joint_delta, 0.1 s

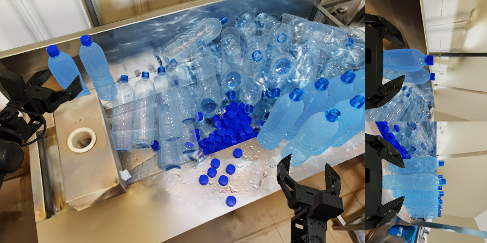R joints -28 -53 67 -99 -51 -22 -42, 571 -222 132, 99 8 -11, 8 -100 0, 95. L joints 9 37 23 -93 38 13 -11, 553 556 176, 98 9 -16, 9 -100 3, 95. Camera 172 2 797, 47 19 -86, 38 -93 0

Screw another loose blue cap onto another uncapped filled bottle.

R487514495518493507510499 L535495523469508504502499
